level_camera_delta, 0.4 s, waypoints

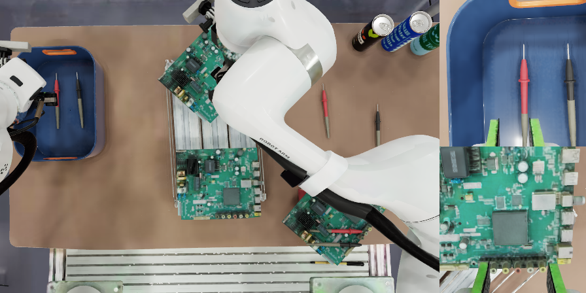R 44 688 204, 0 100 1, 71 -1 70, 51. L -426 733 144, -18 95 25, 98 18 3, 25. Camera 846, 1 100 4, 100 -1 0

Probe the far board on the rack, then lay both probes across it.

R636504452506530506495 L500500500500500500499
